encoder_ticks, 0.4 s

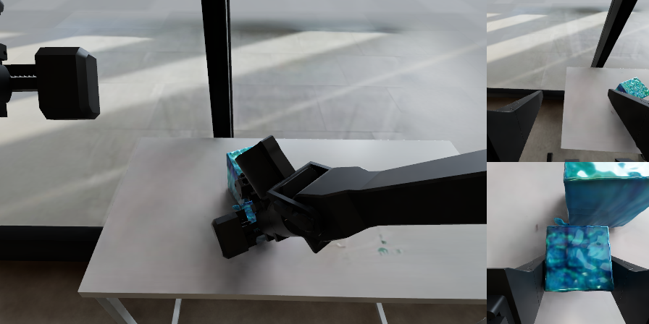R joints 37 108 58 -8 9 13, 358 -9 38, 51 20 -83, 36 -93 1, 52. L joints 1 70 74 -43 0 1, 353 254 311, 78 1 -63, 0 -100 -1, 86. Camera 52 38 493, 71 -4 -70, -5 -100 0
2475,3271,2706,1958,2153,2201,52,2058,2839,2888,1554,2053,2059,86

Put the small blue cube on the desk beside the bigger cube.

2474,3277,2701,1967,2151,2199,11,2058,2839,2888,1554,2053,2059,86
